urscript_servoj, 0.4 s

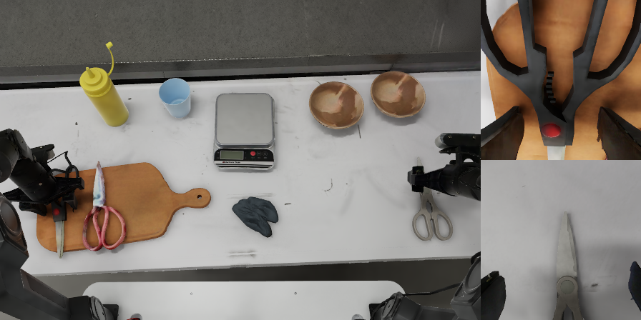R joints -34 86 -42 30 31 -55, 290 -417 69, 42 1 -91, 0 -100 -1, 98. L joints 25 105 -59 0 61 13, 240 409 32, -21 -4 -98, 20 -98 0, 59. Camera -3 -4 863, 39 1 -92, -1 -100 -1
servoj([-0.5944, 1.4947, -0.7275, 0.5292, 0.5478, -0.9629]) # right
rq_move(2) # right
servoj([0.4376, 1.8309, -1.0246, 0.0008, 1.0630, 0.2191]) # left
rq_move(105) # left

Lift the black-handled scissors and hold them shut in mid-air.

servoj([-0.6025, 1.4525, -0.7537, 0.4919, 0.5923, -0.9121]) # right
rq_move(1) # right
servoj([0.4344, 1.8367, -1.0272, 0.0142, 1.0832, 0.2109]) # left
rq_move(101) # left
